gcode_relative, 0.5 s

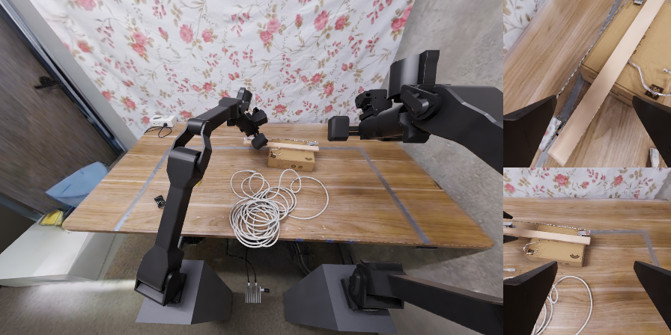R 353 -256 274, 73 -2 -68, -1 -100 2, 86. L 547 4 117, 36 -52 -77, -90 -41 -14, 86. Camera -48 24 543, 69 3 -72, 3 -100 -1

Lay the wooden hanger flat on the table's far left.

T2 G91 G1 X4.9 Y-2.0 Z-16.4 A0.0 B0.0 C0.0 S68.7
